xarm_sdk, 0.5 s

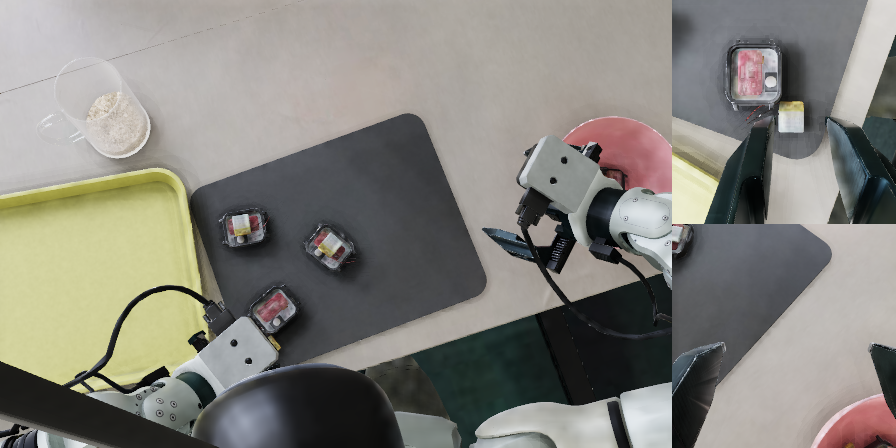R 229 -229 79, 48 52 -71, 73 -68 -1, 81. L 136 44 30, 26 -56 -78, -89 -45 2, 29. Camera 78 -18 946, 18 -4 -98, -23 -97 0
right.set_servo_cartesian([229.2, -228.6, 78.9, -179.4, -44.5, 46.4])
right.set_gripper_position(840)
left.set_servo_cartesian([136.1, 43.8, 29.8, 178.6, -38.3, -62.5])
left.set_gripper_position(301)

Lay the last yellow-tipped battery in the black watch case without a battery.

right.set_servo_cartesian([229.2, -228.5, 79.0, -179.4, -44.6, 46.5])
right.set_gripper_position(845)
left.set_servo_cartesian([141.1, 43.9, 10.9, 179.7, -38.4, -63.1])
left.set_gripper_position(294)
